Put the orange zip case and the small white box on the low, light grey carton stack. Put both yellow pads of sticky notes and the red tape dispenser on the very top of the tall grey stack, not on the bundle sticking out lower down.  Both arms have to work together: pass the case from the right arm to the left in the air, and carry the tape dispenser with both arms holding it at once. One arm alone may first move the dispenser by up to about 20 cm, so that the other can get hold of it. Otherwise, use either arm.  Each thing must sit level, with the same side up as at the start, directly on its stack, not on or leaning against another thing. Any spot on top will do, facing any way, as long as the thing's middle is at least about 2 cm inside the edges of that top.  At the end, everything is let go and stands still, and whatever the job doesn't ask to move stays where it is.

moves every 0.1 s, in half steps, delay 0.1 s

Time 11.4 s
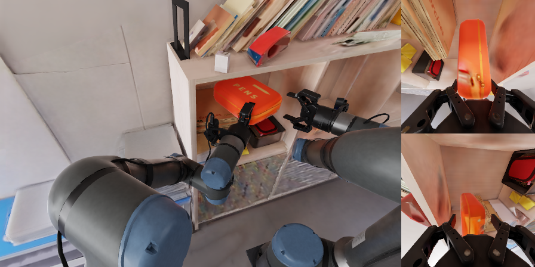C546 R576622405434515574510599489087 L546624395546503589501400503078

L446482358492510498490
L456474350492512498490
R493522504503498488500 L467472339494514500490
R487542511507498479500 L469472339496514501490
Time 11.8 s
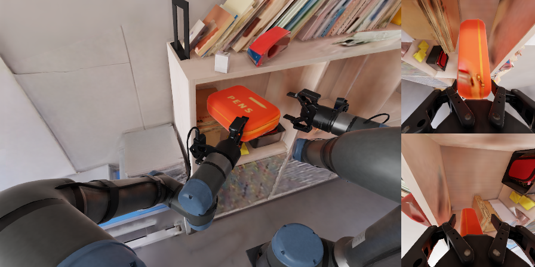C546 R576622405434515574511599489087 L537621371552507585500400508078

R474586520511496457500 L458480344496506501490
R467610524514496446500 L442488349494498500490
R460632527515494434484 L411502365492486500490
R460634527516494432484 L391508379492480500490
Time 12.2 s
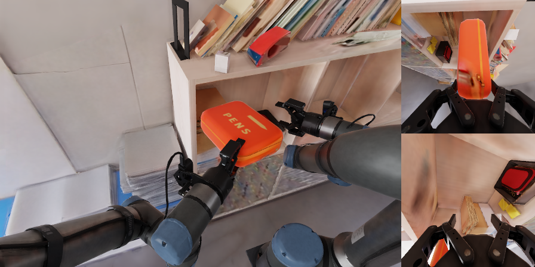C546 R572637409438527574537593497087 L528618343554510584501401511078

R462636527514492429484 L366516410492472500490
R462634525512490429500 L357518430492468500490
R465630522512490429500 L344520478494460498490
R466628520510490428500 L340520510496456499490
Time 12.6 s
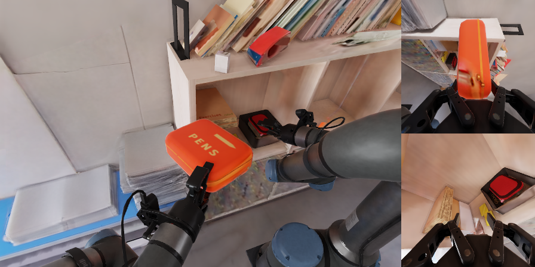C546 R565661414451545574573568507071 L505620327539514591498401516078

R469624517510490428500 L341522554496452499490
R468622512510490428500 L350524569496454499490
R471610501511494435500 L356526585496456499490
R473600491510496438500 L360526588498458499490
